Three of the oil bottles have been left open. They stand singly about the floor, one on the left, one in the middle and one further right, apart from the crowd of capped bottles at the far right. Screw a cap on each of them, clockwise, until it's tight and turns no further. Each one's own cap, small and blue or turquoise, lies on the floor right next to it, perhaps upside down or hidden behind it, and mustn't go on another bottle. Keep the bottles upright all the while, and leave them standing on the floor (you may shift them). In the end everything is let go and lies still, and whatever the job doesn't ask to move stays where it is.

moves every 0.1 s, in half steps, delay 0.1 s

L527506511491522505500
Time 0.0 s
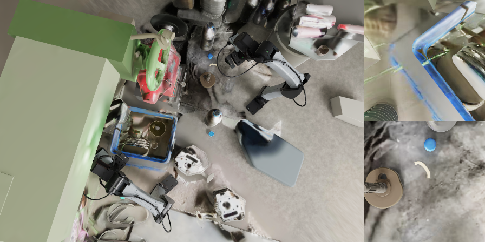C582 R566803378470589534577501564098 L416803247469588536573498568098

L552510521483546512500
L587516532476570517500
L607514533476584521500
L613512530476592524500
L609514527476592524500
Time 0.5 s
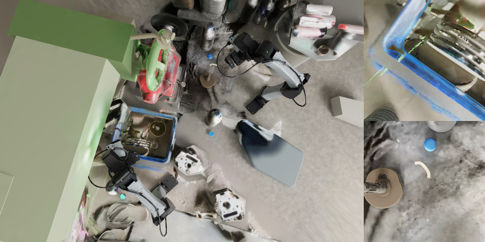C582 R566803378470589534577501564098 L431807254478591535593508536098

L603518527477594526500
L599520526479594524500
L598518524482594526460
L598518524483594528460
L600524525483594528471
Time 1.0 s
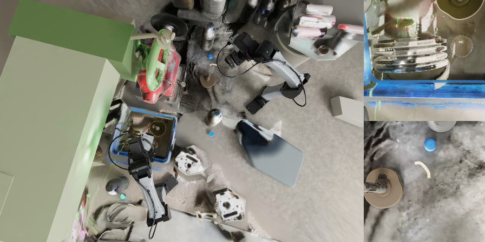C582 R566803378470589534577501564098 L454812262488594533593522471068

L599526526483594528489
L601534526484594530495
L604536526487594530500
L608536521488594531500
L609538519488594531500
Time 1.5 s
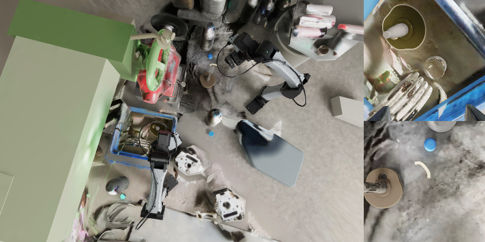C582 R566803378470589534577501564098 L478818267493595529551528419049

L613540515490596533500
L615540512491596534500
L618538508494596533500
L619534510498596534500
L624530516503598532500
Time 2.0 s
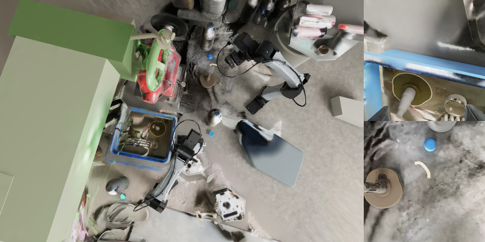C582 R566803378470589534577501564098 L504827269491596525485524404049

L631522521507598531500
L636524530509598530500
L640532536509598530500
L629554540507588531500
L618574541502580530500
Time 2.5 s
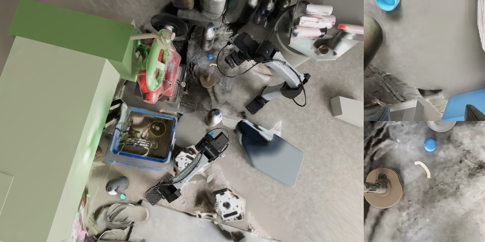C582 R566803378470589534577501564098 L532838273491594532428516433049

L585592534497562526500
L559600526493548522500
L531584519494532518500
L515572514496520512500
L504556511497512508500
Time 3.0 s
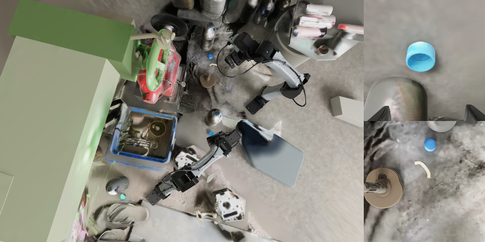C582 R566803378470589534577501564098 L546858278488594532409502459049

L492550507497508508500
L492536504495506506500
L493522502496504505500
L496514502
L496512502
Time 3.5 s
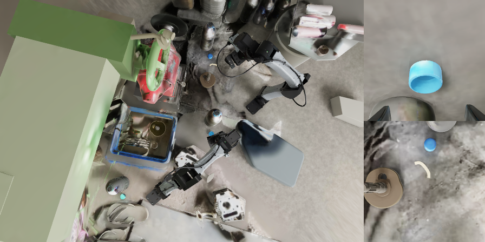C582 R566803378470589534577501564098 L547864279487594532407500463049

L496512502
L496512502
L495510503
L495510503
L496510502
L496510502
L496510502
L495510503
L496510502
L496510502
L496510502
L496510502
L496510502
L496508502
L496508502
L498506503
L498504503
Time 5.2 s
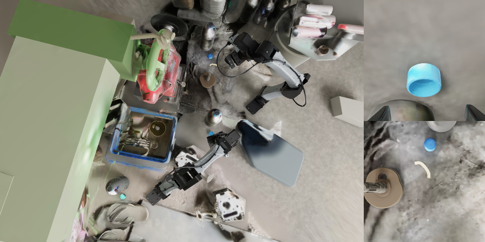C582 R566803378470589534577501564098 L547865279487594531407499464049

L499504502
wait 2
L494520511
L492538519
L487548520
L486548517496500505500
L491536511
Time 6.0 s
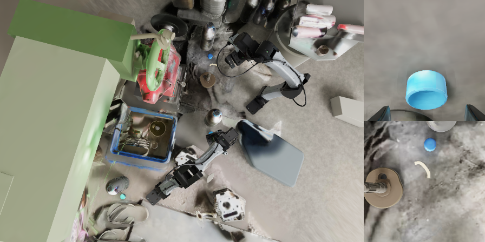C582 R566803378470589534577501564098 L546870282487594532407499463049

L495528509
L495520506
L495518506
L496512505
L496506502
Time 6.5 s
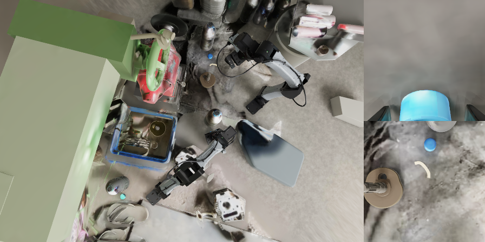C582 R566803378470589534577501564098 L545875284486594531407498463049

L498502499
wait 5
L501500498500500500495
L501500498500500500495
L501500498500500500490
L501500498500500500490
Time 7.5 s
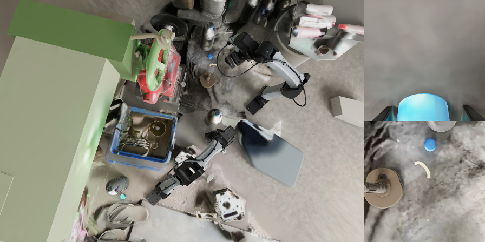C582 R566803378470589534577501564098 L544876284486594531407498463042

L501500498500500500490
L501500498500500500490
L501500498500500500490
L500500500500500500490
L501500498500500500495
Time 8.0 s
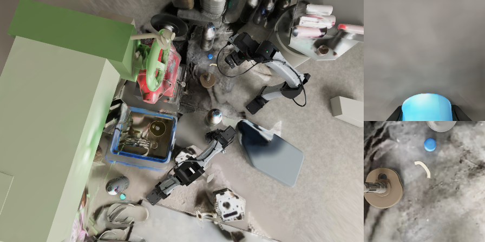C582 R566803378470589534577501564098 L544876284486594531407498463030

L501500498500500500495
L500500500500500500495
L501500498500500500505
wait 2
R480492477498496519500 L509472489501498496500
R459484455496490538500 L516444480501494493500
R444470416492482559500 L525394471507482468500
